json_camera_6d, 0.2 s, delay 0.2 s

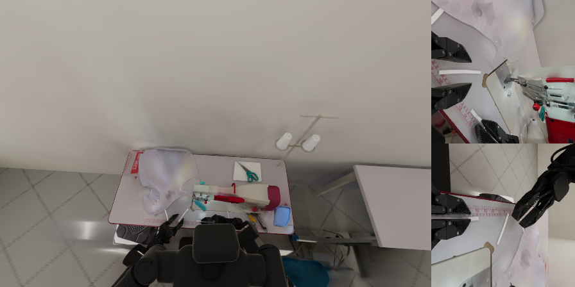R -81 516 1209, -85 20 49, 7 -88 48, 9. L -233 485 1182, 47 -34 82, 82 51 -26, 40. Camera 1325, 2 -48 -88
{"right": {"position": [-0.081, 0.516, 1.209], "rotation": [-0.519, -0.442, -0.731, 0.071, -0.875, 0.479], "gripper": 0.009}, "left": {"position": [-0.233, 0.485, 1.182], "rotation": [0.324, -0.793, -0.516, 0.823, 0.505, -0.259], "gripper": 0.040}}

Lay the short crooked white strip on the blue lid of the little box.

{"right": {"position": [-0.080, 0.509, 1.194], "rotation": [-0.519, -0.442, -0.731, 0.071, -0.875, 0.479], "gripper": 0.000}, "left": {"position": [-0.233, 0.485, 1.182], "rotation": [0.324, -0.793, -0.516, 0.823, 0.505, -0.260], "gripper": 0.040}}
